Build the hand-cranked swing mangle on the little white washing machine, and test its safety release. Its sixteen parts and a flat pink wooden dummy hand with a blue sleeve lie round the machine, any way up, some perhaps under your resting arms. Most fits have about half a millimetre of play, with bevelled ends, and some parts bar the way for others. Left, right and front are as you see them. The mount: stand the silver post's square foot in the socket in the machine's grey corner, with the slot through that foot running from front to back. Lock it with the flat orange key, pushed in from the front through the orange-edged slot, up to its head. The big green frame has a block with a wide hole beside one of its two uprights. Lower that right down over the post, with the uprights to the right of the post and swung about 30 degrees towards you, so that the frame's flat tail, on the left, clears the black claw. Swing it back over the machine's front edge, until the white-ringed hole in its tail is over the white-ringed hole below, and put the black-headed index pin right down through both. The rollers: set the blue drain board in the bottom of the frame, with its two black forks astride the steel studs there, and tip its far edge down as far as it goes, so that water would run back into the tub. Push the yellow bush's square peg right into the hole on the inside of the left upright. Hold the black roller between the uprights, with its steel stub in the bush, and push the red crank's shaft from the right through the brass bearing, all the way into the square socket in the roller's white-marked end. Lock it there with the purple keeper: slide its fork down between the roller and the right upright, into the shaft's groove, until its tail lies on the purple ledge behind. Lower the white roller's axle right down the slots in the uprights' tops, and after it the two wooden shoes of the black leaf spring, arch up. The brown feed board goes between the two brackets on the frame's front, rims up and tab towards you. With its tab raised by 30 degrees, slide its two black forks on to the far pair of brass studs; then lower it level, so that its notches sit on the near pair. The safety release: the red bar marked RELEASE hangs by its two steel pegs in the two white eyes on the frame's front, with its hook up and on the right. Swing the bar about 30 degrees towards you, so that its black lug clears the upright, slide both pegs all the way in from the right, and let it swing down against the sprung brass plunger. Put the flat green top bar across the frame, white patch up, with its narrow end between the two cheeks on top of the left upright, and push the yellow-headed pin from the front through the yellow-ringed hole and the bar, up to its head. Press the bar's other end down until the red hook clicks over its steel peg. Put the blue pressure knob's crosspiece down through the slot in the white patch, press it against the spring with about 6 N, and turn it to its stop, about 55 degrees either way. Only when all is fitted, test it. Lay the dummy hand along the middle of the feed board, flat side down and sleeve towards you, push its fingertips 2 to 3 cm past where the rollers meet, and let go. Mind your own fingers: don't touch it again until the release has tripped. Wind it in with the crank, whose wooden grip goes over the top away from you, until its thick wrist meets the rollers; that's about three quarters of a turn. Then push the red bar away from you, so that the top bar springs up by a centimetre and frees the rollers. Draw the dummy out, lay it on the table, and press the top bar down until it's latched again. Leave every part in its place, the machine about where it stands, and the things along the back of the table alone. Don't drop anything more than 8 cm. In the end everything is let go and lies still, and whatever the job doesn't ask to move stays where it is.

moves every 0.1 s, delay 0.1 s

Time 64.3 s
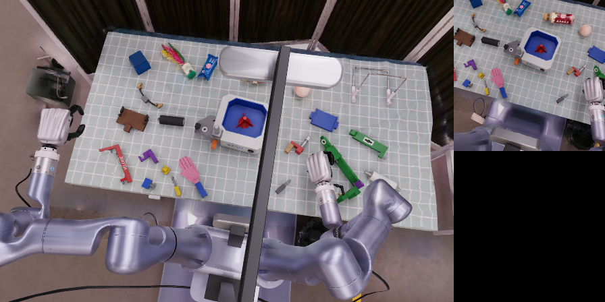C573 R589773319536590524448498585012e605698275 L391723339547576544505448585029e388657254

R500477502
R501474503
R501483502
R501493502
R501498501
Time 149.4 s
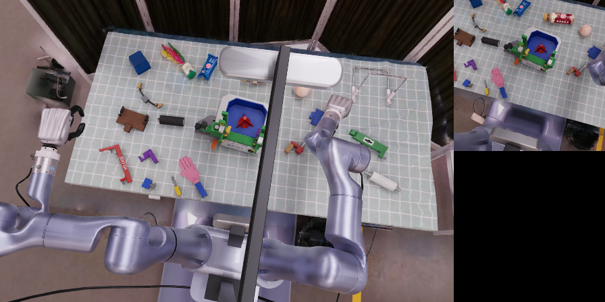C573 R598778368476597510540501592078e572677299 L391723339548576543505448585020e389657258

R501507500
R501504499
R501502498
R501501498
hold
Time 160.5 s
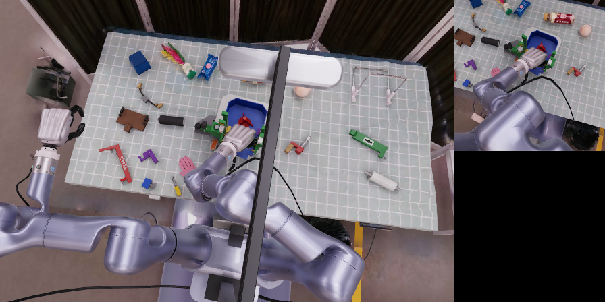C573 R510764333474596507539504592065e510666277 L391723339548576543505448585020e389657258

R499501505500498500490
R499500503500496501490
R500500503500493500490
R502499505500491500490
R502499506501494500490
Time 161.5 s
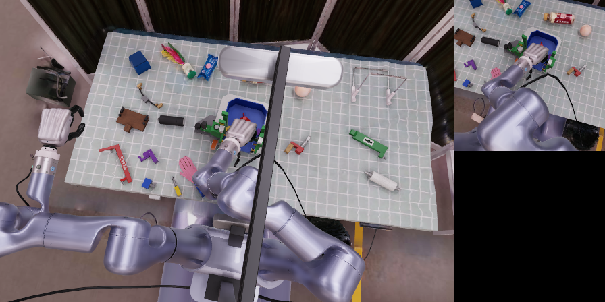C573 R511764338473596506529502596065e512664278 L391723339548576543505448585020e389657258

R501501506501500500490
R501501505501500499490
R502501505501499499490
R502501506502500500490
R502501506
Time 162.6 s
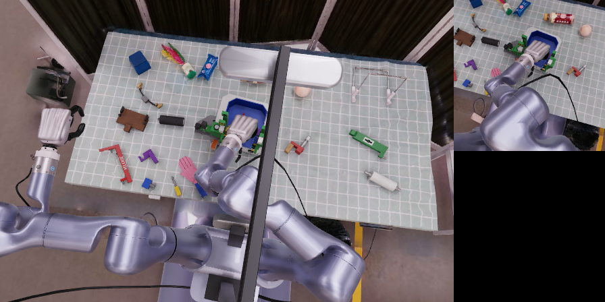C573 R512764342474596509530499596065e512667279 L391723339548576543505448585020e389657258

R500505499
R500505500
R500505500
R500506500
R500504500
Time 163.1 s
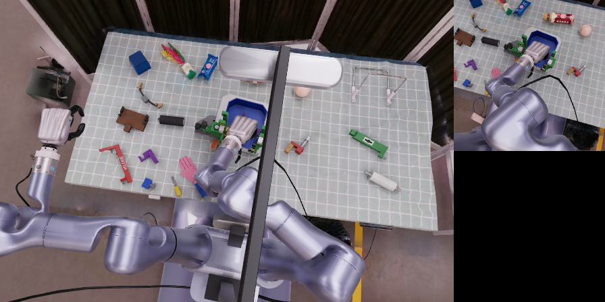C573 R512766342474596509529499596065e512668279 L391723339548576543505448585020e389657258

hold
R500500500
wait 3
R500500500494500502490
R500500501489500504490
R500500501486500505490
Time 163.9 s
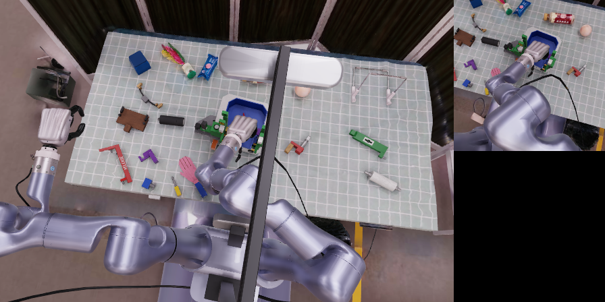C573 R512767342473596504528504596065e513667281 L391723339548576543505448585020e389657258

R500500500486500505490
R500500500492501504490
R499500500498502503490
hold
hold
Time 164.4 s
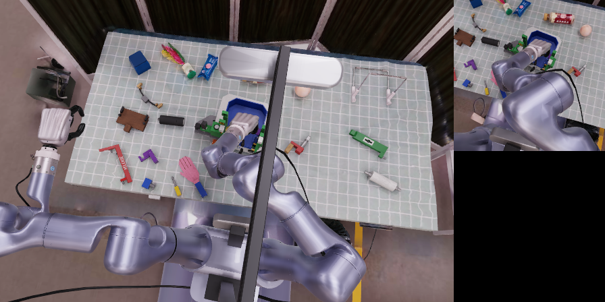C573 R512767343468594490528519594065e520663287 L391723339548576543505448585020e389657258

hold
R499500499500500500517
R500500499500500500517
R500500499500500500510
hold
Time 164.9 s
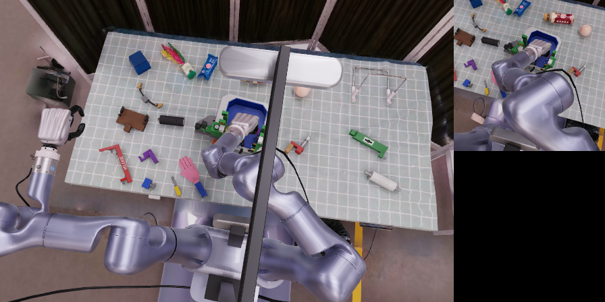C573 R512767342468594490528520594068e520663287 L391723339548576543505448585020e389657258

hold
hold
hold
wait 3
R501489504
R502478508
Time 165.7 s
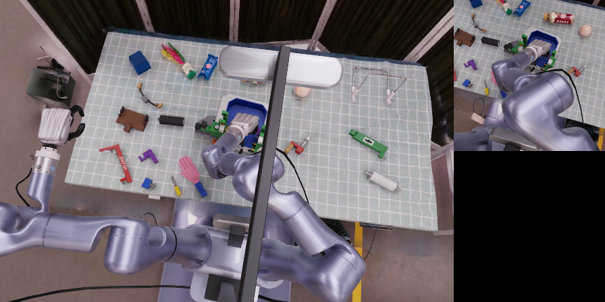C573 R512766342468594490528520594068e521662287 L391723339548576543505448585020e389657258

R503470513500501502460
R503468513500502503460
R499480509499506509460
R494493504498510515479
R494501500497511517494
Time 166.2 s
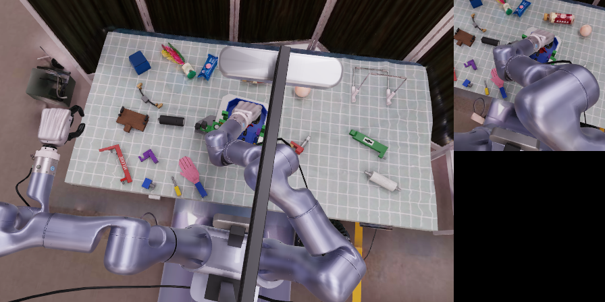C573 R512754347456590491532524592004e527654289 L391723339548576543505448585020e389657258

R494501501498510516505
R497510501498506509500
R499517500499502503500
R499519498
R501512499
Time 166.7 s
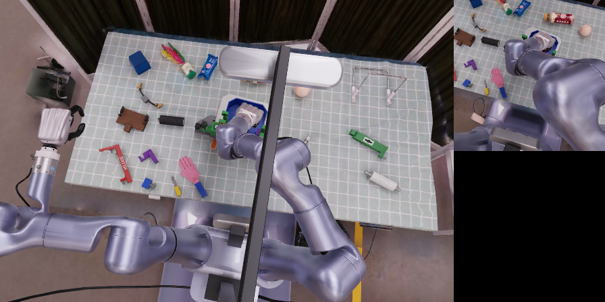C573 R510758348443582495537531588004e532654291 L391723339548576543505448585020e389657258

R501510500
R501510500
R501510499
R501509500
R501508500
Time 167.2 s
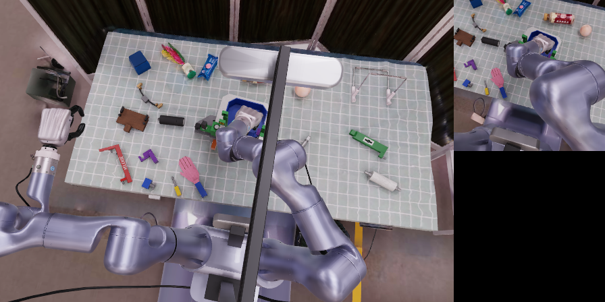C573 R510763348443582494536531588004e531657292 L391723339548576543505448585020e389657258

R501509500
R501508500
R501506500
R501503500
hold
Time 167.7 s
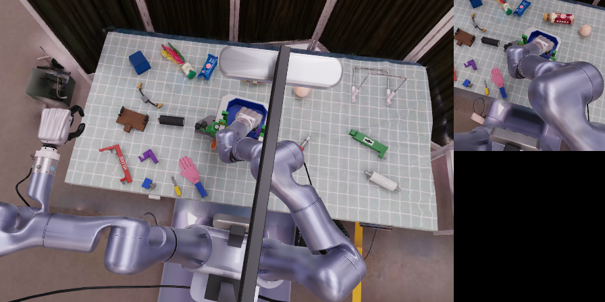C573 R510766348443582494536531588004e530660292 L391723339548576543505448585020e389657258

hold
R499501500
R497500501
R496500501
R495500500
R495501500
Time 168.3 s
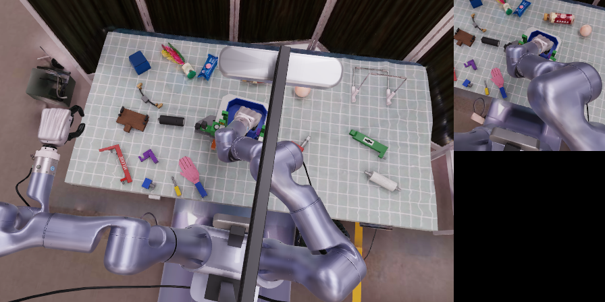C573 R509766348443582494536531588004e530660292 L391723339548576543505448585021e389657258

R495500500
R495500500
R495500501
R497500500
hold
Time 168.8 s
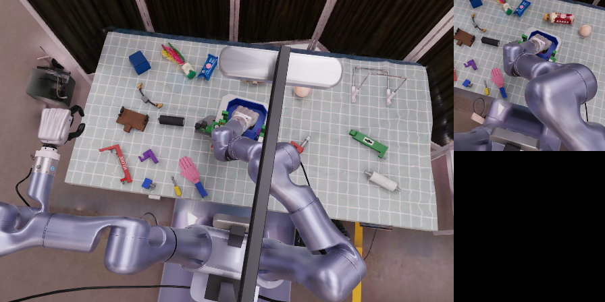C573 R507766349443582494536531588004e529662292 L391723339548576543505448585021e389657258

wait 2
R499501499
R498500500
R497500501
R497500501
R497500501
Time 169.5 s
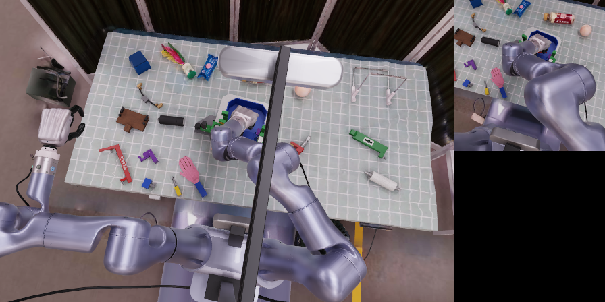C573 R506766349444582494537531588004e528662292 L391723339548576543505448585021e389657258

R496500501
R496500501
R497500500
R500500500
hold
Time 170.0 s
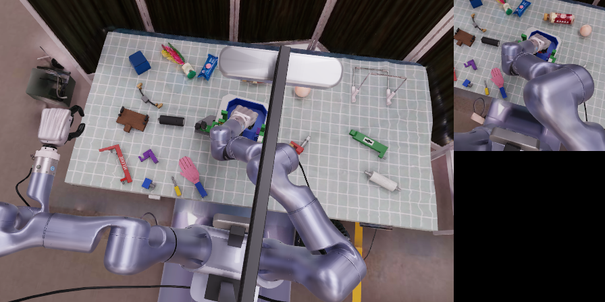C573 R506766349444583494537531588004e528663292 L391723339548576543505448585021e389657258

hold
hold
hold
R504495499 L509510505497500501533
R510490496 L519520510494500503533
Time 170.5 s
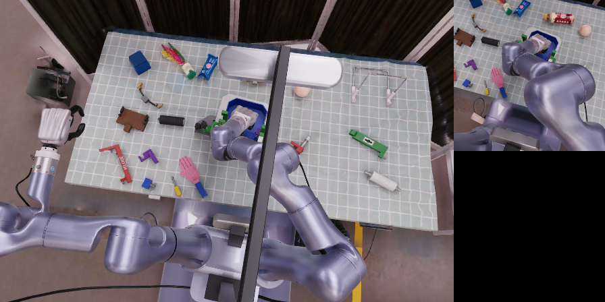C573 R506766349443582494537532588004e529662292 L392724340547577543506449586027e389657259

R514487496 L525525512492501503519
R506480499498499502500 L523525512492500502506
R498472503496497505500 L523525512493500503500
R495468505495498507500 L524525512493500503500
R499474505495497508500 L525524513492500502500
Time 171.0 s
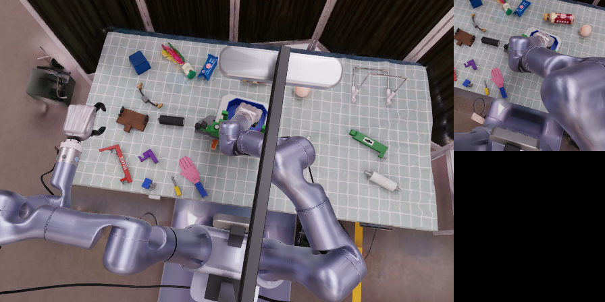C573 R509756348440579488532537587004e536653293 L403737346541585532509461592049e389658265

R501480506495496510500 L525524513492500502500
R503483506494496511500 L525525512493500502500
R505482506496496512500 L525525512493500502500
R507481507498496512500 L525525512492500502500
R510482506498496512500 L526524512492500502500
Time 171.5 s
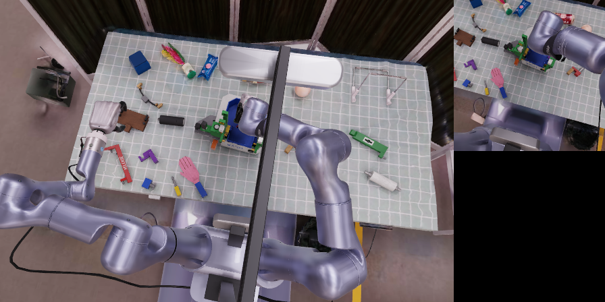C573 R509746350429566476516549586004e553647295 L415750352536591520511474596049e392662274

R514482506500496512500 L526525511492500502500
R519481507503497512500 L527525511492499502500
R521481507504497512500 L526525512492499503500
R526482506506497511500 L527525512492500502500
R531482505508498510500 L526525511492500502500
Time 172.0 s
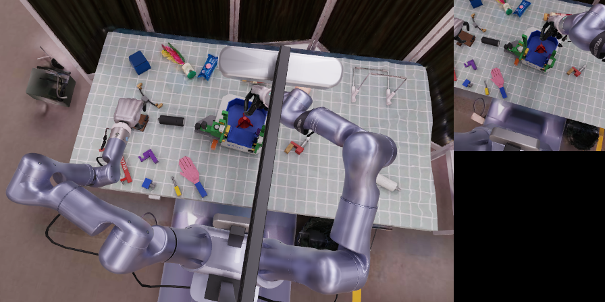C573 R517737353419551471498547588004e573645292 L427763358530595507512489599049e398668287

R533483504509497509500 L525525510492500503500
R535485502510499507500 L525524511494500502500
R537488501510501506500 L525523511496500501500
R537489499510499504500 L525523510496500501500
R526493500506500503500 L517516506
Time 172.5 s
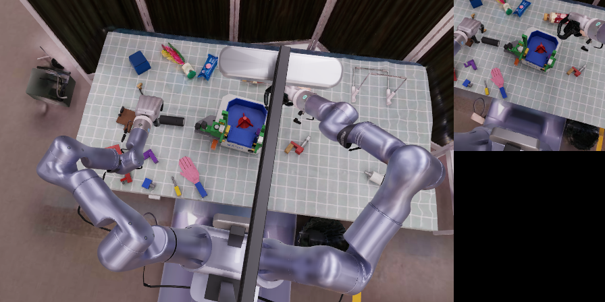C573 R533729354414545476489530595004e592643283 L439775364526597498512499599049e407675298

R526494498507501502500 L508506502
R530494495509501501500
R539494495510501500500
R526495497507502500500
R526497495507502499500e502491490
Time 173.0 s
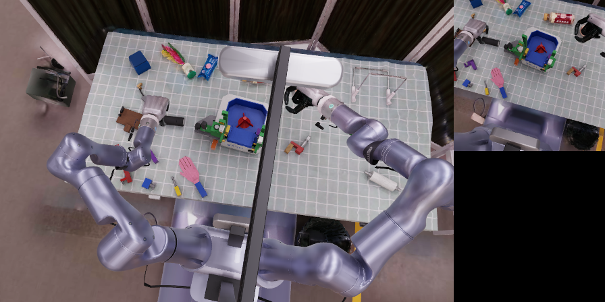C573 R548726353413545483489516598004e600640274 L442777365526596496512501599049e411678301

R529495493509502500500
R537496492510503499500
R526498494506502499500
R525498493505502499500
R530497490508502498500
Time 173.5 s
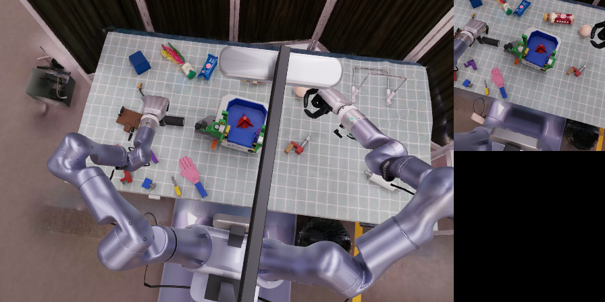C573 R561724350413548492491502600004e603638268 L442777365526596496512501599049e411678301

R538499488509504497500
R525500491506503498500
R524500490505502498500
R529499488507502496500
R537500485508504495500
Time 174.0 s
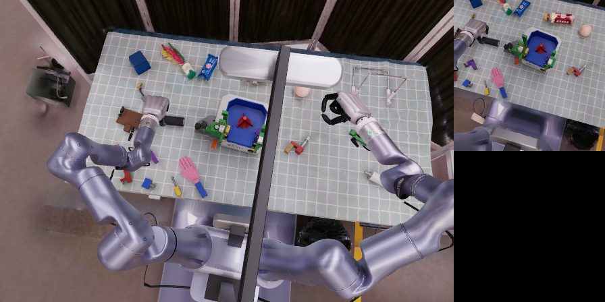C573 R575723346415553502495488599004e608639262 L442777365526596496512501599050e411678301

R524500489505503498500
R524500488505503497500
R528499486507503495500
R535501482507504494500
R523501488505502496500
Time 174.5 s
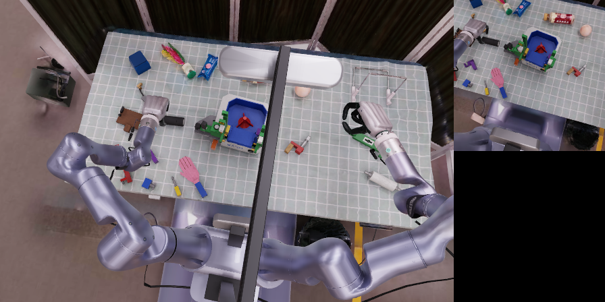C573 R592722338420559514499475597004e612641255 L442777365526596496512501599050e411678301

R523501487505503496500
R526501483507503495500
R533503480506505494500
R522503486504503496500
R521502485504503496500
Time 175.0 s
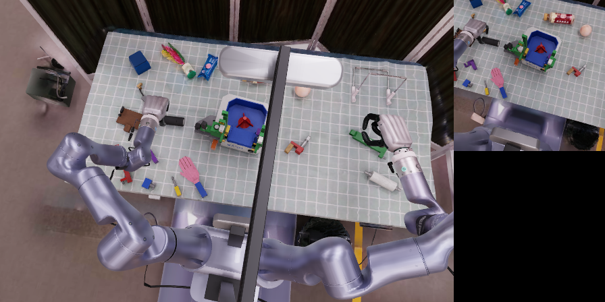C573 R603722332426563524501465594004e615644250 L442777365526596496512501599050e411678301

R525502481506503494500
R531504478506505493500
R521503485504503495500e504508496
R520503484503503495500
R524503481505503493500
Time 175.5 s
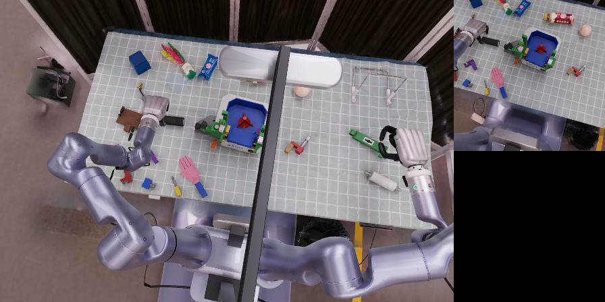C573 R615722324434567534502456590004e618649246 L442777365526596496512501599050e411678301

R527505477505504493500
R519505483503503495500
R515505486503503496500
R514506487503503496500
R514507488502502497500
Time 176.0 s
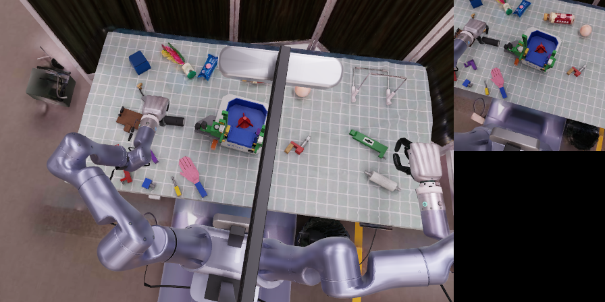C573 R626723315443570543502449586004e620654242 L442777365526596496512501599050e411678301

R511505491501502497500
R509505492501501497500
R507504493
R506504494501501499500
R505504495
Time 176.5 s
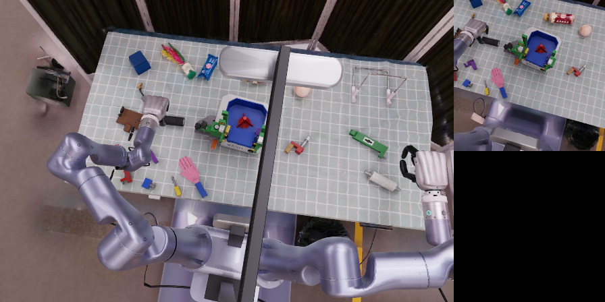C573 R630725311447571546502447585004e622658239 L442777365526596496512501599050e411678301

R505504496500501498500
R506503496501501498500
R505502496
R503502498
hold
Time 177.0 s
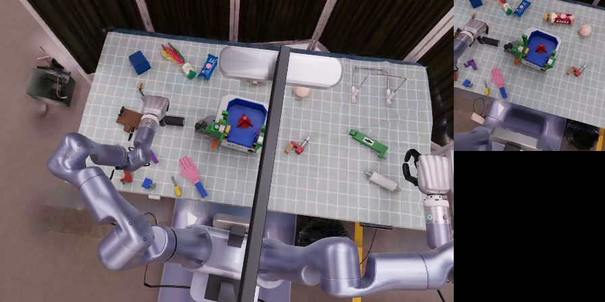C573 R633726309449572548501445584004e622660238 L442777365526596496512501599050e411678301

hold
hold
L505509502
L509516504
L509513502
L505511501
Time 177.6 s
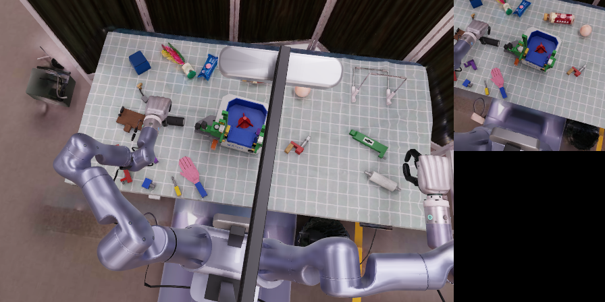C573 R633726309449572548501445584004e622661238 L444781366526597496512501599050e413681302

L503511500
L504512498
L503509498
L502507499
L502507500
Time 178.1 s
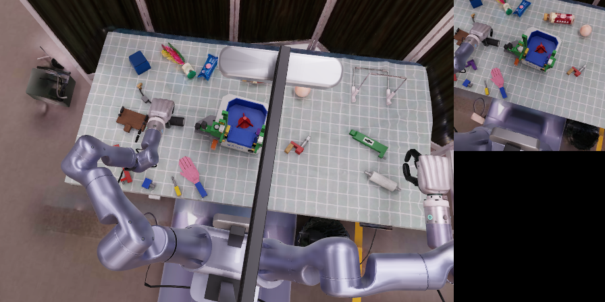C573 R633726309449572548502445584004e622661238 L446786366526597496512501599050e415686302

L502507499
L502508498
L501506499
L500503499
L501501499
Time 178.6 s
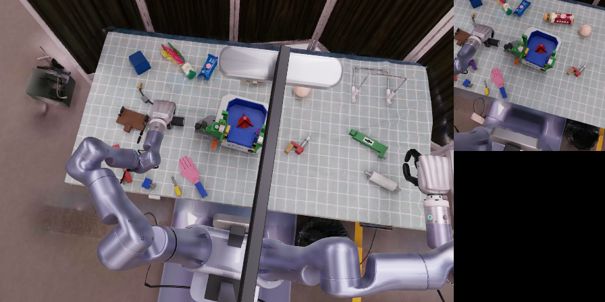C573 R633726309449572548502445584004e622661238 L446789366526597496512501599050e416689302

L501500499500500500461
L500500499500500500461
L500500500500500500483
L500500500500500500486
L500500500500500500486
L500500500500500500486
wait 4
L500487500
L500473500
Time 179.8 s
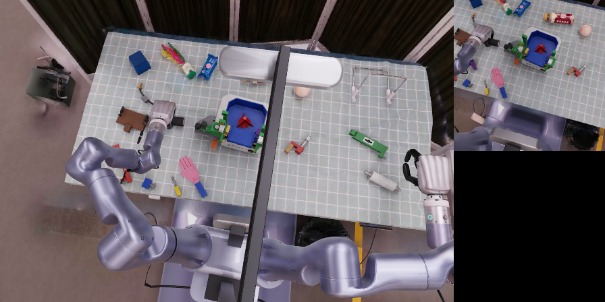C573 R633726309449572548502445584004e622661238 L447788366526597496512501599035e415687302

L498462491500502497490
L497459479499504494490
L495458470498506491490
L495457469497508489490
L496455474497510488490
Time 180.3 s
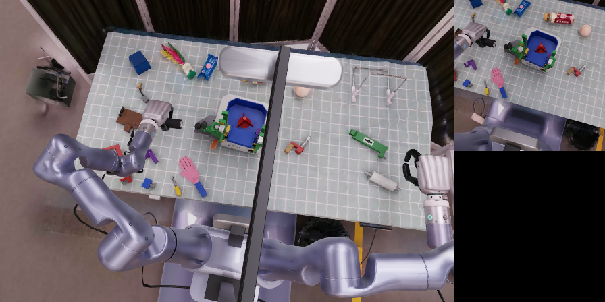C573 R633726309449572548502445584004e622661238 L447770356536593490519503598035e406670296

L498453479497511488490
L498452488497512489490
L501456495497511489490
L495473499499508497490
L495478505500507499490
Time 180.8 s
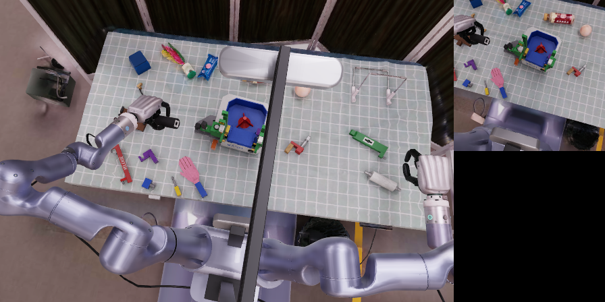C573 R633726309449572548502445584004e622661238 L448747349556580477535502594035e395653278

L499479507498506496490
L500468512500511495490
L502462522499509495490
L500461533502507500490
L502477521502503500490
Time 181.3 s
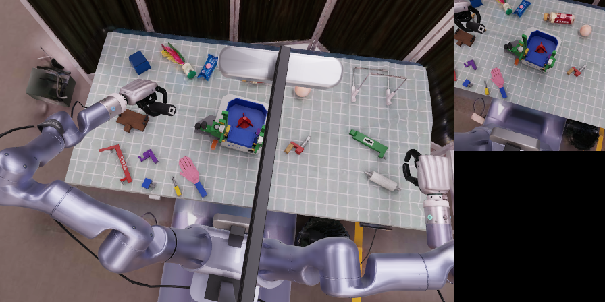C573 R633726309449572548502445584004e622661238 L448729359562572468544501590035e401645282

L500494505
L499501498
hold
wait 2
L501497485499500501490
L502494471499500502490
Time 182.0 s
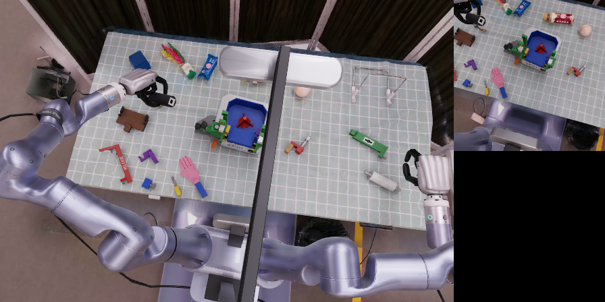C573 R633726309449572548502445584004e622661238 L449728359561573468546501589035e403642283

L503491467499500502490
L501494480
L508495482497499503490
L516496476496499506490
L521494472496501507490
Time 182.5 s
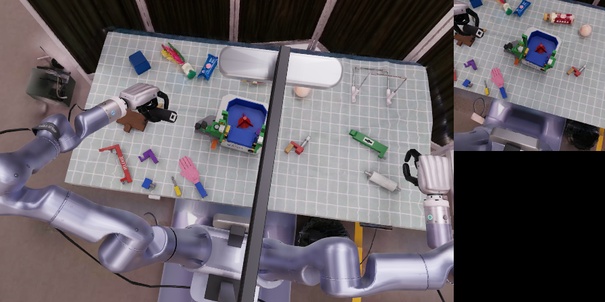C573 R633726309449572548502445584004e622661238 L453725343556575464546508589035e405633274

L512495483497500504490
L515496486497500506490
L523498482495500508490
L531497478494501509490
L518498487496500506490
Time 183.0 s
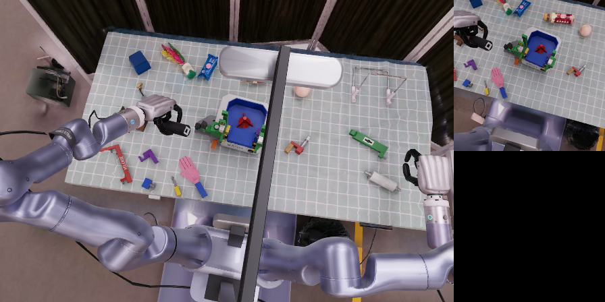C573 R633726309449572548502445584004e622661238 L462724334548577458545520587035e410626271

L520498489496500506490
L525499487494500509490
L535498482493502510490
L522499489495501506490e513496513
L521500490495501507490e515498518
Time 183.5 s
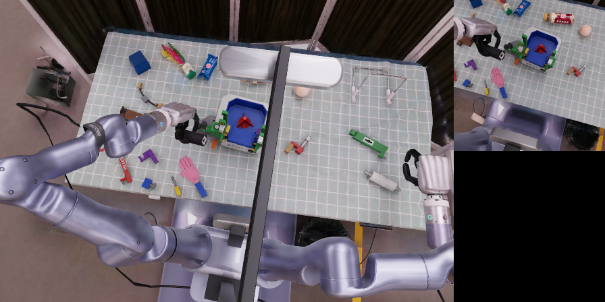C573 R633726309449572548502445584004e622661238 L475724327537579450541534584035e415623275

L527500490493500510490
L536499487493502510490
L535500489493501510490
L536501490492501511490
L535500491492501510490
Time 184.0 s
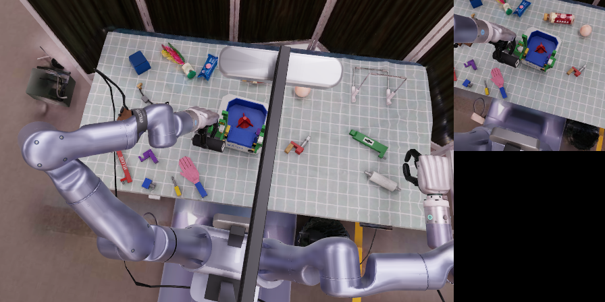C573 R633726309449572548502445584004e622661238 L489724322523577441534550579035e428625289

L534501494492501511490
L535502498492501512490
L535503498492501510490
L528506508493500508490
L524507519494500508490
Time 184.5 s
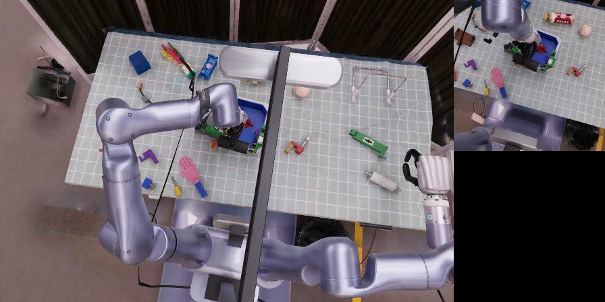C573 R633726309449572548502445584004e622661238 L507724323508572431525566571035e454633302

L523508523495499507490
L516509525497499504490
L508510529
L503509530
L503516520
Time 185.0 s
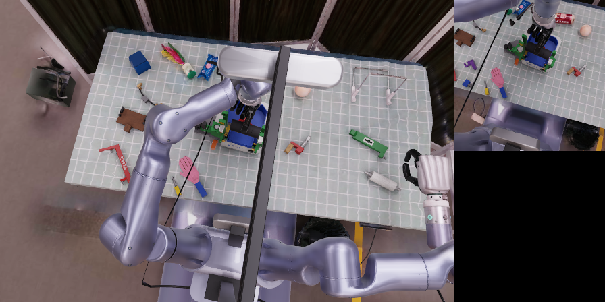C573 R633726309449572548502445584004e622661238 L515728337503568427520571568035e472647306

L502523512
L501529506
L499530503
L499529500
L499524500
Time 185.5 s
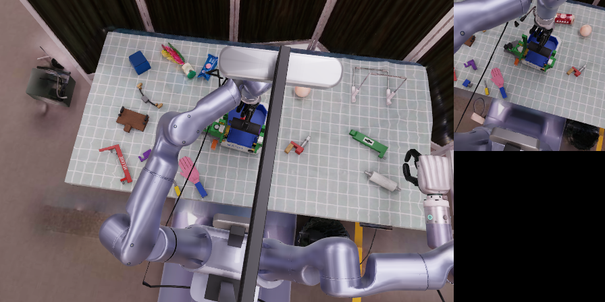C573 R633726309449572548502445584004e622661238 L516740342504568427520571567035e476656308

L499519500
L499511500
L499509500
L500510501
L500511500
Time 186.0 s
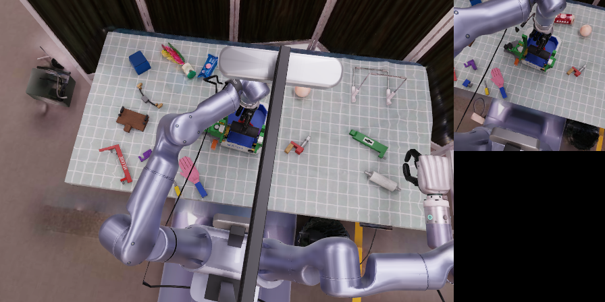C573 R633726309449572548502445584004e622661238 L515747342503568427520571567035e476660309

L500509500
L499508500
L499508500
L500508500
L500506500
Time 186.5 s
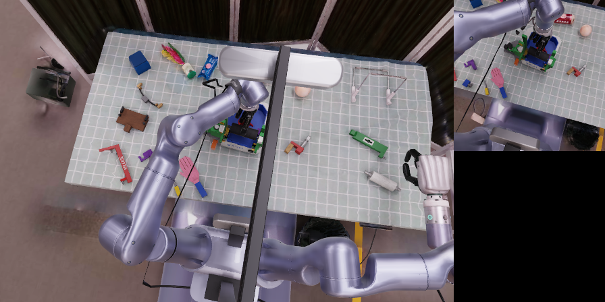C573 R633726309449572548502445584004e622661238 L515752342503568427520571567035e476662309

L499503500
hold
hold
hold
hold
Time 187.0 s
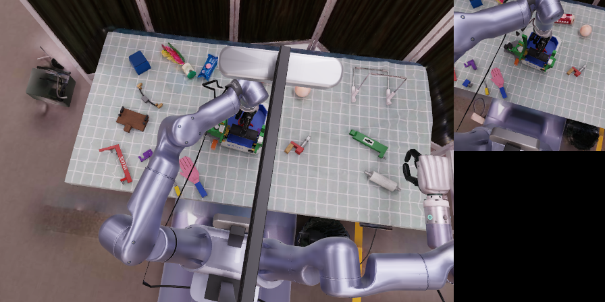C573 R633726309449572548502445584004e622661238 L515753342503568427520571567035e476663309

L502502501
L504505500
L504506498499500500490
L503506498
L502507499
L502508498
